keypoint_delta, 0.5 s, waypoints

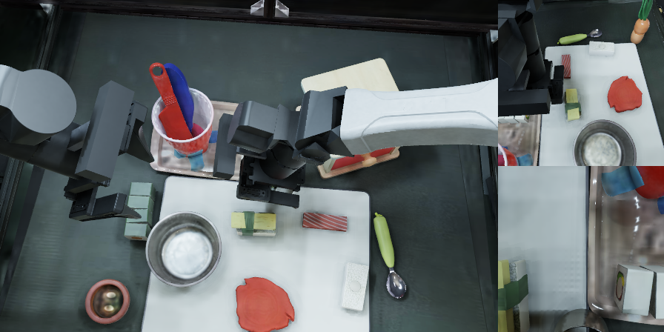R 53 760 250, -31 95 3, 9 0 100, 67. L -144 567 182, 73 68 -11, -14 0 -99, 74. Camera 796, 0 94 35, 100 0 0

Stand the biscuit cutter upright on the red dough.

R500497499505499556495499444 L500500500
